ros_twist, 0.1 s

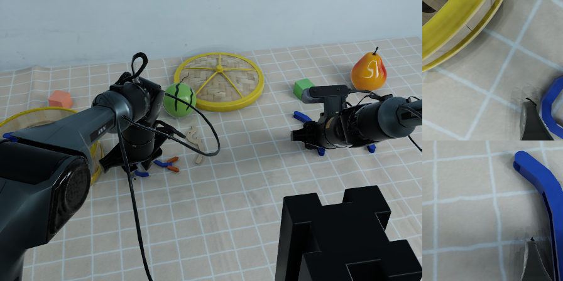R 489 -243 16, 65 -3 -76, -6 -100 -1, 35. L 457 131 20, 22 12 -97, 49 -87 0, 28. Camera -111 76 647, 70 -11 -71, -16 -99 0

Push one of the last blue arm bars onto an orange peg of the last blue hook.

right_twist: {linear: {x: 0.007, y: 0.018, z: 0.006}, angular: {x: 0.06, y: -0.04, z: 0.09}}
right_gripper: {position: 0.035}
left_twist: {linear: {x: 0.000, y: 0.000, z: 0.000}, angular: {x: 0.00, y: 0.00, z: 0.00}}
left_gripper: {position: 0.028}
